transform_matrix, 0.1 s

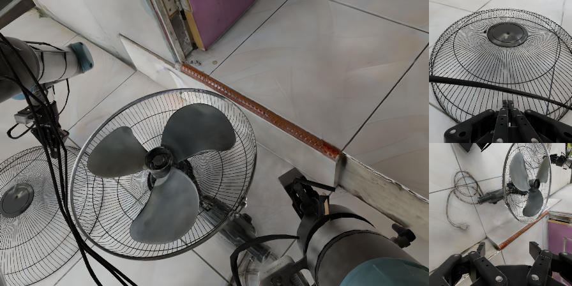R 197 -1 369, 57 18 -80, 63 52 57, 83. L 484 762 32, -51 9 -85, 18 98 0, 4. Camera -1 4 873, 51 25 -82, 13 -97 -21
right matrix: -0.520 0.634 0.573 0.197 0.834 0.521 0.181 -0.001 -0.184 0.572 -0.800 0.369; gripper: 0.083
left matrix: -0.841 0.175 -0.511 0.484 0.151 0.985 0.088 0.762 0.519 -0.003 -0.855 0.032; gripper: 0.004

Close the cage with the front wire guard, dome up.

right matrix: -0.519 0.634 0.574 0.197 0.835 0.520 0.181 -0.001 -0.183 0.573 -0.799 0.369; gripper: 0.084
left matrix: -0.841 0.178 -0.511 0.484 0.153 0.984 0.090 0.762 0.519 -0.003 -0.855 0.032; gripper: 0.000
